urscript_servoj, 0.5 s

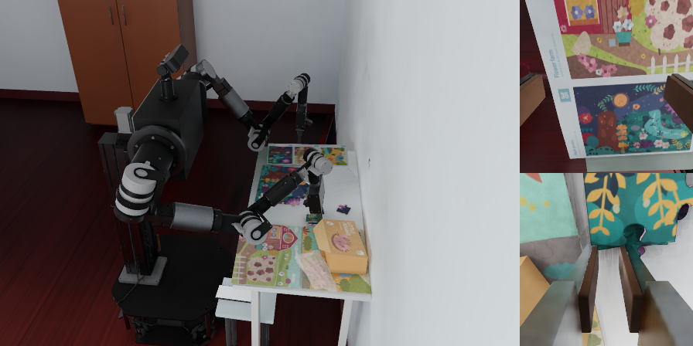R joints 159 -108 -115 -51 12 110 -143, 580 -73 31, 18 -2 -98, 10 100 0, 12. L joints -126 -90 101 -111 -15 147 -20, 479 468 90, -2 -1 -100, -3 -100 1, 74. Camera 495 -1559 1255, -8 82 -56, 99 10 0
servoj([2.7698, -1.8781, -2.0057, -0.8836, 0.2173, 1.9199, -2.4900]) # right
rq_move(212) # right
servoj([-2.2057, -1.5648, 1.7706, -1.9428, -0.2545, 2.5694, -0.3458]) # left
rq_move(0) # left

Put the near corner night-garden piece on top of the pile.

servoj([2.7840, -1.8795, -2.0026, -0.8407, 0.2191, 1.8896, -2.5008]) # right
rq_move(229) # right
